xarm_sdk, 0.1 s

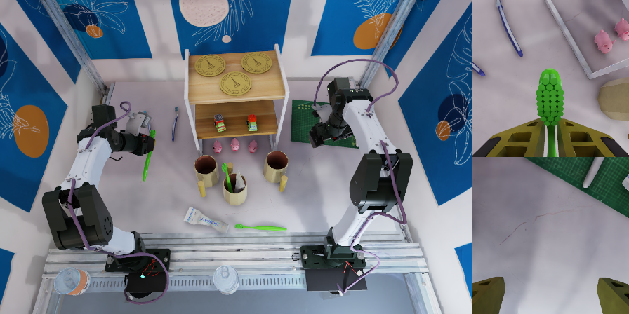R 355 -314 161, 13 -1 -99, 31 -95 5, 67. L 351 281 167, 46 -44 -77, -42 -87 25, 7. Camera -164 -7 960, 50 0 -87, -2 -100 -1
right.set_servo_cartesian([354.8, -314.3, 161.5, 176.9, -7.1, 18.6])
right.set_gripper_position(615)
left.set_servo_cartesian([350.6, 280.7, 167.2, 162.0, -35.9, -14.9])
left.set_gripper_position(62)

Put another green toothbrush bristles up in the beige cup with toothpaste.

right.set_servo_cartesian([354.6, -314.3, 161.5, 176.9, -7.1, 18.6])
right.set_gripper_position(613)
left.set_servo_cartesian([333.9, 238.3, 199.1, 158.4, -44.6, -17.6])
left.set_gripper_position(0)
